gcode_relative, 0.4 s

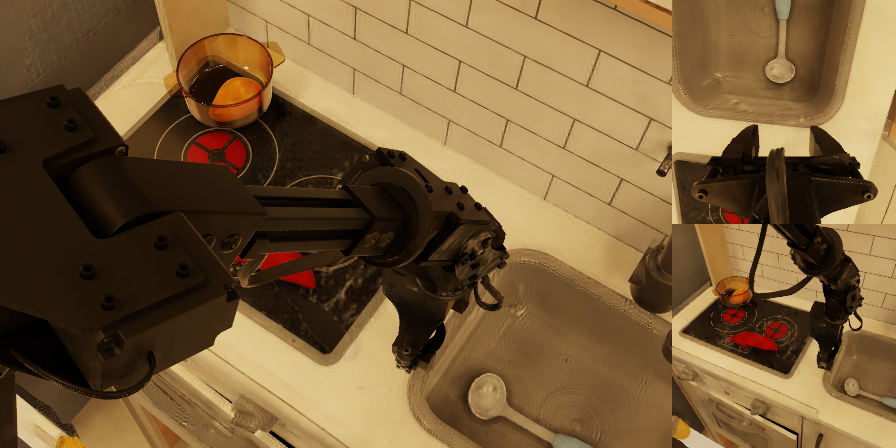R 296 -78 110, 5 1 -100, -99 -13 -6, 45. Camera 44 -179 689, 41 31 -86, 60 -80 0

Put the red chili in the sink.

G91 G1 X-14.8 Y87.0 Z12.8 A0.0 B-2.2 C3.4 S45.6
